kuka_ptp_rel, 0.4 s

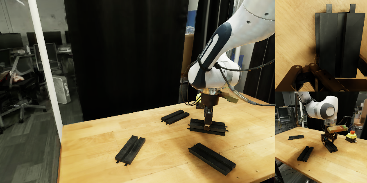R joints 16 21 -32 -128 19 145 -68, 515 -160 30, -2 0 -100, -60 80 1, 64. Camera 88 495 480, 79 -51 -35, -55 -83 -3

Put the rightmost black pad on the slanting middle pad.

PTP_REL {A1 -0.03, A2 0.11, A3 0.02, A4 0.08, A5 0.17, A6 0.03, A7 -0.15}
GRIP(24.3)
